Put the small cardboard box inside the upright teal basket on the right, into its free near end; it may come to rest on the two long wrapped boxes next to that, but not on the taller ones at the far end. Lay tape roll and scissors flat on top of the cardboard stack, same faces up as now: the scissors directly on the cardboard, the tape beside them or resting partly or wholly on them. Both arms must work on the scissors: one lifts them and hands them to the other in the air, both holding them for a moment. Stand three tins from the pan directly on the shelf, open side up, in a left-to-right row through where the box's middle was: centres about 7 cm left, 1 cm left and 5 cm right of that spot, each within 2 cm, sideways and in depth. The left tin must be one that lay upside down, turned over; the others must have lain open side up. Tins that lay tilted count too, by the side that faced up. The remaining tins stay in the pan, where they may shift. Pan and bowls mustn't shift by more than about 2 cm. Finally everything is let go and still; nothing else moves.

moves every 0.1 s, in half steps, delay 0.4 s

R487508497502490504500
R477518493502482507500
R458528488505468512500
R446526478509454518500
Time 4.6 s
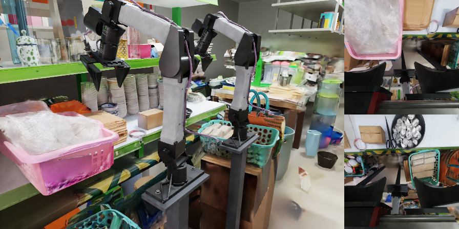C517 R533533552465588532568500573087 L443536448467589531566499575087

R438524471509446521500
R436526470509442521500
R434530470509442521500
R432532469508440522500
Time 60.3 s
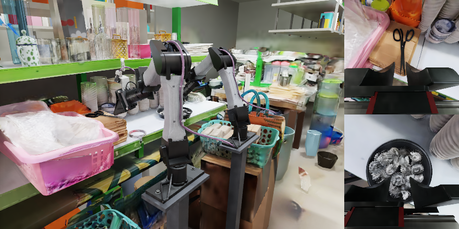C517 R506595596431571515521499598059 L436572498413540530534503594032

R499504492 L539478478506498502500
R499502492 L532482480
R499502492 L528486482
R499502492 L526490485502500501500
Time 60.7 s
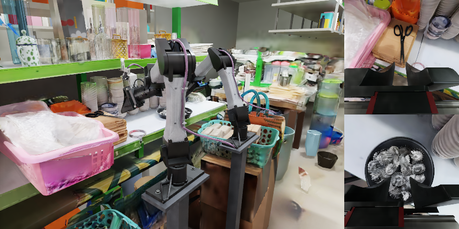C517 R506597596431571515521500598059 L445569496413540530534504594032

R499502492 L523490485
R499502492 L519490487
R498502493 L510488495
R497500495 L504488501503502500500
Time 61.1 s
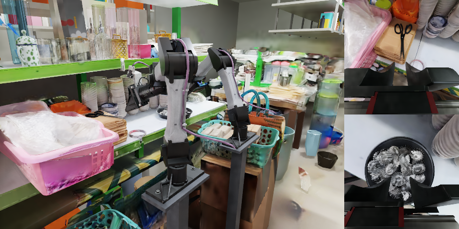C517 R506597596431571515521500598059 L449567494413539530533503594032

R497500495 L503490503
R497500495 L503490505
R497500495 L503488505
R497500495 L503488505
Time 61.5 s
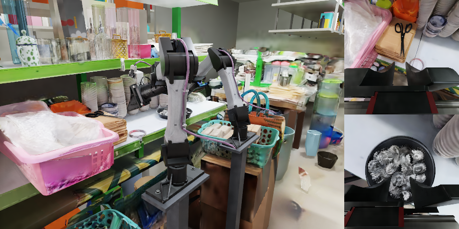C517 R506597596432572514521501598059 L451567493413539529533503594032

R498500496 L503488505
L503488505
L503488505
L503488505
L503488505
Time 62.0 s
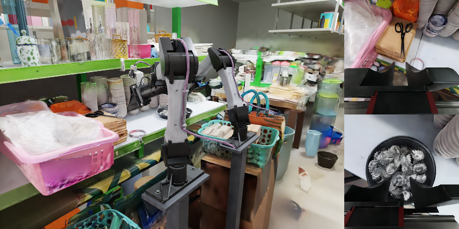C517 R506597595432572514520501598059 L451567493413539529533504594032

L503488505
L502490504
L503492503
L502494501
L502496501
L502496501
L502496501
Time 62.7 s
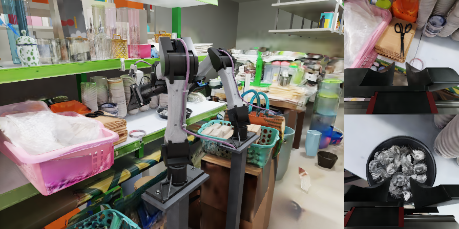C517 R506597595432572513520501598059 L451566493413539530534503594032

L502496501
L502496501
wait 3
R500500500502500501494
R500500500502500501494
R500500500502500501488
R500500500500500500488
R500500500500500500488
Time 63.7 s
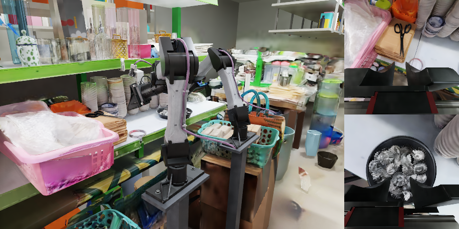C517 R506597595432572513521501598058 L451566494413539530534502594032

R500500500502500501488
R500500500502500501488
R500500500502500501494
R500500500502500501494
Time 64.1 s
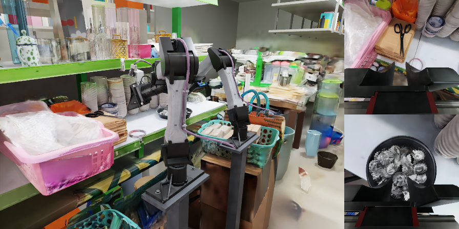C517 R506597595432572513521501598044 L451566494413539530534502594032

R499482502505500504494 L505504510500508500500
R499466502509500505504 L511510518501518498500
R486444491512496508500 L521524525496532499500
R475424476518494510500 L527546523488540498500
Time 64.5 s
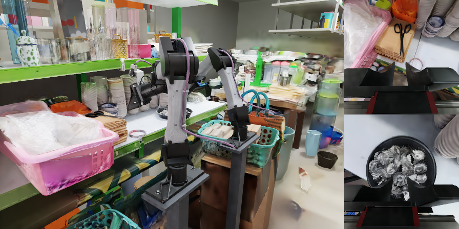C517 R506597595432572513521501598044 L451566494413539530534502594032

R459432455515490510500 L530566517480542499500
R453456434509488508500 L528572513479542498500
R456488426502488504500 L524568512480538499500
R458502425500490503500 L522570511480538499500
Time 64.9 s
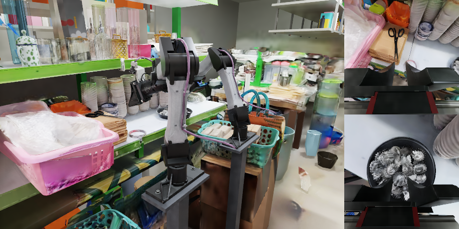C517 R505595595431571514520500598044 L453562499416535541542495591032

R459496428500490503500 L521574512480536499500
R457488430503490503500 L519582511479534498500
R456484431505488504500 L517590511479534498500
R456486431505488504500 L517596514479534498500
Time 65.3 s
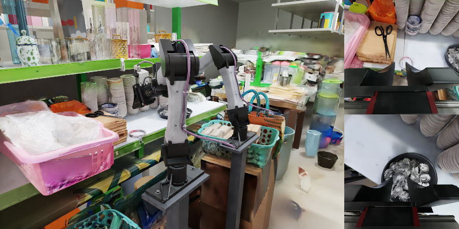C517 R495589585427568511512496599044 L457567504426535557559496580032

R458488433505490504500 L518598513479534498500
R457490430503490503500 L514604514480530499500
R457492430503490503500 L511608515480526499500
R458492433502490504500 L509614511479522498500
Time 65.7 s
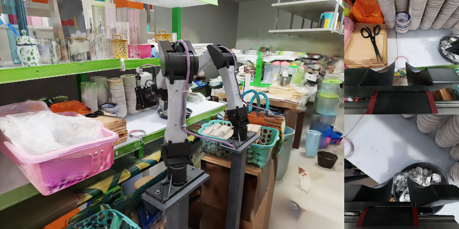C517 R486590574426567505503496600044 L460570510436535568572497569032

R458494435502490504500 L504612508481514497500
R458500435502490501500 L498608509484508497500
R458504435502490501500 L494608508484504497500
R469530450498492496500 L495586493484502497500
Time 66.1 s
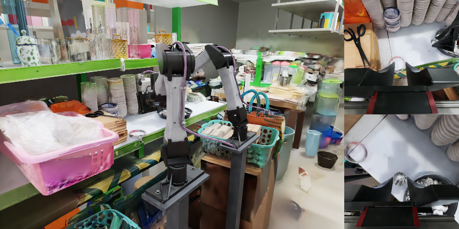C517 R477590562425566499495495600044 L462578516446535576581498559032

R482552469495496490500 L497560485486500498500
R491568482495500488500 L497536482490498499500
R492556491496500489500 L498534480490498499500
R494540495498500493500 L498534480490498499500
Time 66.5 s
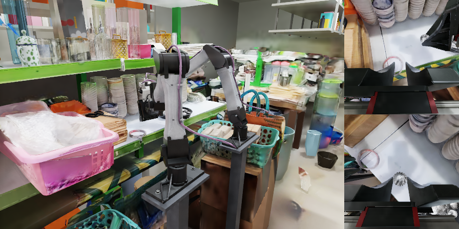C517 R468589550424565493487494599044 L463589521449537578584499555032

R497530500498500496500 L496534481490498499500
R499526504498502496500 L494534479490498499500
R499522504 L494534479490498499500
R499522504500502497500 L494534479490498499500
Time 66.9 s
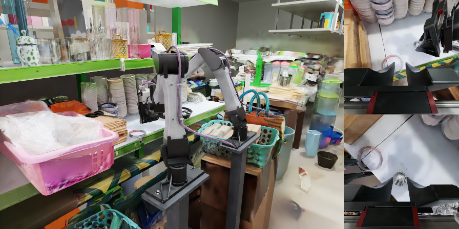C517 R467598546428569489484499599044 L463590521450537578584499555032

R499520504 L496534481490498499500
R499518504500500497500 L496534481490498499500
R501512508 L498534480491498498500
R503506515503502500500 L498534480491498498500
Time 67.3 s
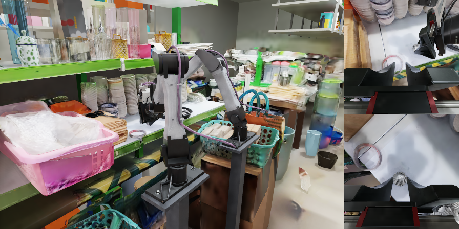C517 R467602545430571488484501599044 L463590521450537578584499555032

R501502514 L498534480490498499500
R501502514 L500534482490498499500
R501500514 L498534480490498499500
R501500514 L496534481491498498500
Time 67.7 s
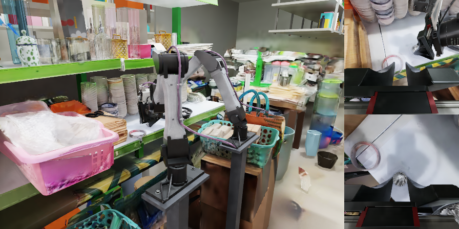C517 R467604545431572488485502599044 L463590521450537578584499555032

R500500513 L496534481491498498500
R501502511 L498534480490498499500
R501502511 L500534482490498499500
R501502511 L498534480490498499500
R501502511 L497534479490498499500
R501502511 L496534481490498499500
R502502513 L498534480490498499500
R499502510 L498534480490498499500
R499502507 L498534480490498499500
R499502507 L496534481490498499500
R499502507 L496534481490498499500
R499502507 L499530483491498498500
R499502507 L497530485491498498500
R500500506 L497530485491498498500
R500500506 L497530485491498498500
R500500506 L497528485491498498500
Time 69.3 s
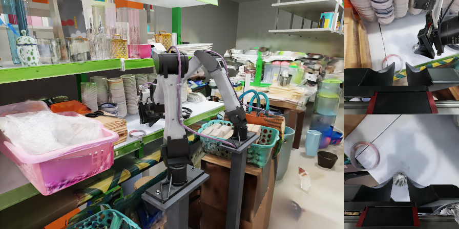C517 R467604545431572488485502599044 L463591520450538578584499555032

R500500506 L497528485491498498500
R500500506 L499526486493498499500
R500500506 L498522487493498499500
R500500506 L498522487493498499500
L498518490
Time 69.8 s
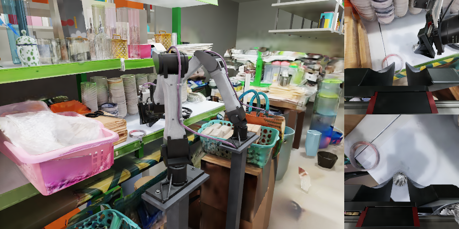C517 R467604546431572488485502599044 L463592520450539577584499555032

L498518490
L496518489
L496518489
L498518490
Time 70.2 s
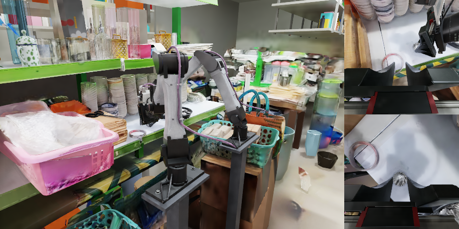C517 R467604546431572488485501599044 L463592520450539577584500555032

R501500498500498500523 L498518490
R500500500500500500523 L498518490
R501500498500500500516 L498518490
L498518490
L498516490
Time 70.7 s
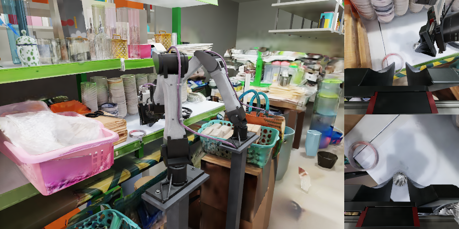C517 R467604546431572489485501599047 L463592520450539577584500555032

L498510493
R498480499502500504500 L498506496
R497458500505500507500 L497504497
R496430505508500512500 L496508507
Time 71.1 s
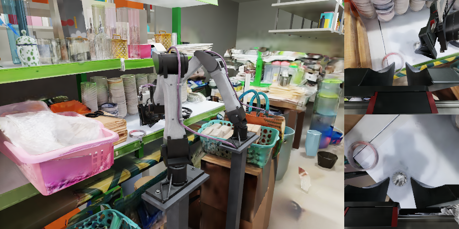C517 R467604546431572489485501599066 L463594519450540576583500555032

R495402512512502520500 L494512519497500500500
R495400512512502520500 L495508522
R518418531510510516500 L493496533
R539446546507516511500 L492484546509500502500
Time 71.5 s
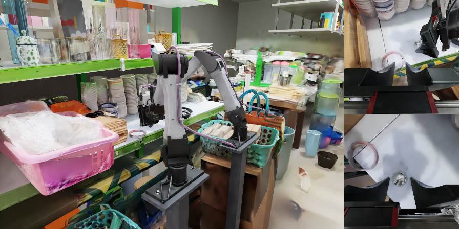C517 R467604547431571489485500599066 L463595519449541576583501555032

R554464554505522507500 L493486549509500502500
R561476555503524505500 L495492537509500502500
R560484553502524504500 L496494526509500502500
R562488557500526503500 L496496520507500501500
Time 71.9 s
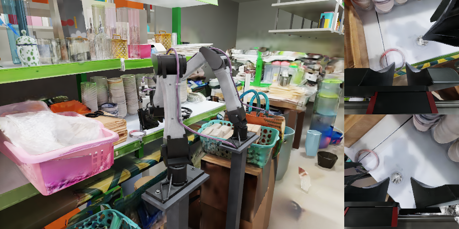C517 R466593551425566495488494599066 L463600519450545574583502555032

R546488536499520502500 L499494517506500502500
R546486536500520503500 L500498516
R547484540500522503500 L500502513
R560484553500526503500 L501510508
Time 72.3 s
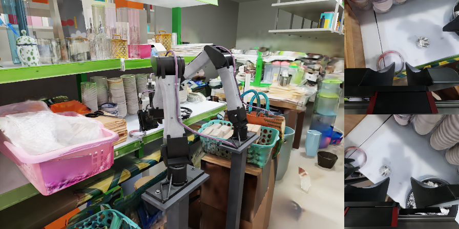C517 R475591563423563506501490600066 L462602522449545574583503556032

R547486537500520503500 L502510507
R546488536500520503500 L503516503500500500500
R546490536500520503500 L504520501
R549492541500522503500 L504526498
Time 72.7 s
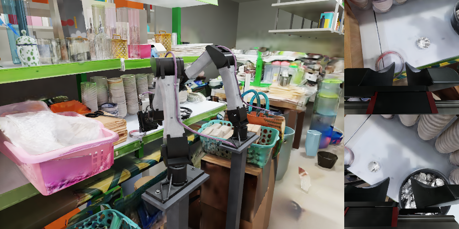C517 R481591572424563516512490599066 L461604523449543574583502556032

R545494533499518502500 L507530495
R536496523497510503500 L507524495
R528496516497506503500 L507520498494502498500
R522494514 L507516498
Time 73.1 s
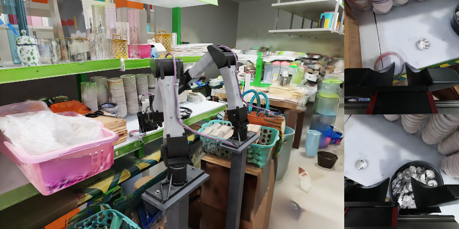C517 R488590581425562525522488597066 L461604524448541575583501556032

R515496507 L506514500497502497500
R510494503497496503500 L506512502
R507494504497494503500 L505510504
R506494505497494503500 L505508504
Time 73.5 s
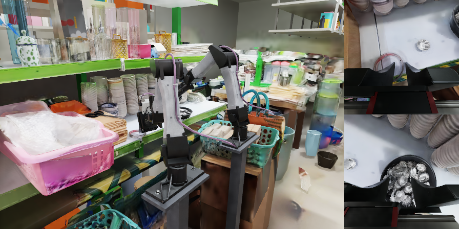C517 R494590588427561531530488595066 L461604524448540575582501557032

R503496505497494503500 L505506507
R497500497 L505504507
R492500494497498500500 L505500507
R491500489 L505500504
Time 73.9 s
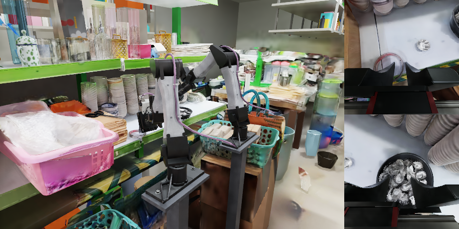C517 R497590591427561532531488594066 L461604524448540575582501557032

R492498491 L505500504
R494500492 L505500504
R494498492 L505500504
R494498492 L505500504
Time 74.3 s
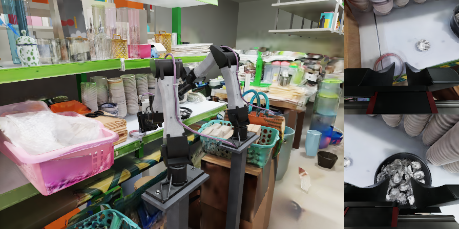C517 R497590592427560531531488594066 L461604524448540575582501557032

R494498492 L505500504
R494498492 L505500504
R495498493 L505500504
R497498495 L505500504
R495498496 L505500504
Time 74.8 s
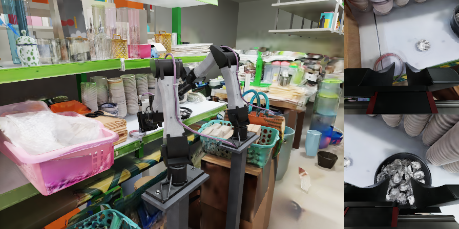C517 R497590592427560531531488594066 L461604525448541575582501557032

R495498496 L505500504
R497500495 L505500504
R497500495 L505500504
R497500495 L505500504
R497500495 L505500504
R497500495 L505500504
R497500495 L505500504
R497500495 L505500504
R495500496 L505500504
R495500496 L505500504
R495500496 L505500504
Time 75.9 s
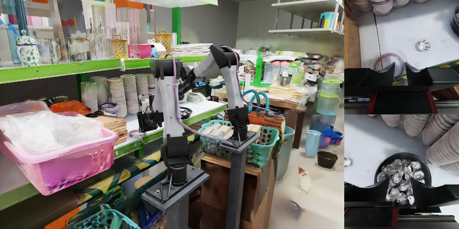C517 R497589592427561531531488594066 L461604525448541575582501557032

R495500496 L505500504
R495500496 L505500504
R495500496 L505500504
R497500497 L505500504
L505500504
L505500504
L505500504
R498500499500500500494 L505500504501502498494
R498500499500500500494 L505500504501502498494
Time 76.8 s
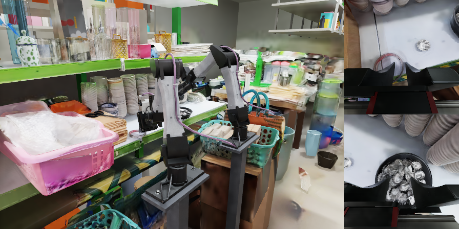C517 R497589592427561531531489595066 L460604525448541575582502557032

R498500499500500500492 L504500501501502498488
L503500503501502498488
L503500503500502500488
L504500501500502500490
L502500501500500500492
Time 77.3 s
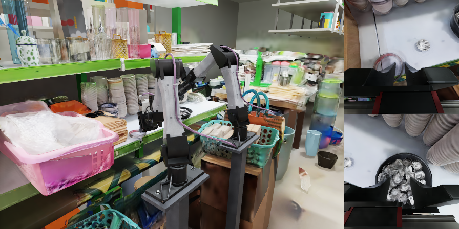C517 R497589591427561531531489595060 L461604525448541575583501556025

L502500501500500500494
L502500501500500500495
L502500501500500500495
R501512498498500499500 L500482503504500501504
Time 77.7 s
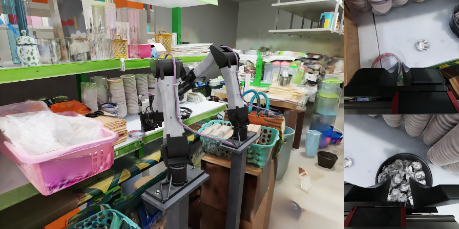C517 R497589591427561531531489595057 L461604525449541575583501556010

R500526497495498496500 L500466506509500502500
R502540494493498496500 L500436506513500503500
R502546494491498495500 L500406506517500504500
R502534494493498496500 L501400508520500504500
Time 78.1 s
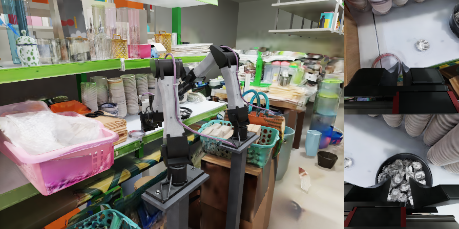C517 R497589591427561531531489595057 L461604525449541575583501556010

R502530494495500496500 L502390504520500504500
R502528494495500496500 L504394498515500504500
R502534494493500496500 L505382497516500503500
R504528495494500498500 L503370497517500504500
